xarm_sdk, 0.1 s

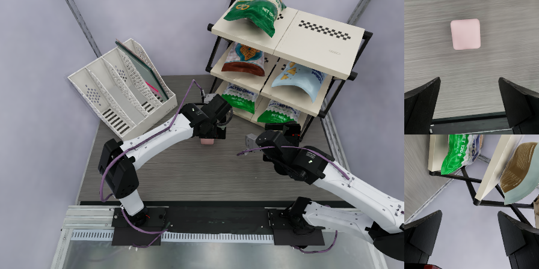R 239 -248 259, 82 -20 -53, 55 5 83, 86. L 292 34 178, 53 -7 -84, -8 -100 4, 86. Camera -126 32 914, 49 3 -87, 1 -100 -2
right.set_servo_cartesian([239.4, -248.5, 258.9, 122.5, 8.4, 82.0])
right.set_gripper_position(850)
left.set_servo_cartesian([291.7, 34.2, 178.0, 177.4, -32.6, -2.9])
left.set_gripper_position(850)

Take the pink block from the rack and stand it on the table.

right.set_servo_cartesian([239.4, -248.3, 258.9, 122.5, 8.3, 82.0])
left.set_servo_cartesian([294.9, 41.2, 185.1, 177.5, -34.9, -1.0])
left.set_gripper_position(848)
